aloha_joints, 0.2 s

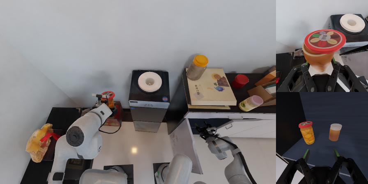R joints 58 -86 -129 -113 40 152 -149, 412 -614 70, 95 18 -24, 19 -98 0, 86. L joints -9 -63 6 -158 3 137 6, 390 176 612, 66 -10 -75, -16 -99 0, 75. Camera 75 -20 1305, 51 1 -86, -4 -100 -4
[-0.154, -1.092, 0.103, -2.753, 0.048, 2.391, 0.102, 0.88, 1.010, -1.497, -2.259, -1.968, 0.690, 2.649, -2.593, 1.00]

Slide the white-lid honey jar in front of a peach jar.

[-0.154, -1.092, 0.103, -2.753, 0.048, 2.391, 0.102, 0.40, 1.051, -1.596, -2.212, -1.890, 0.729, 2.755, -2.608, 1.00]
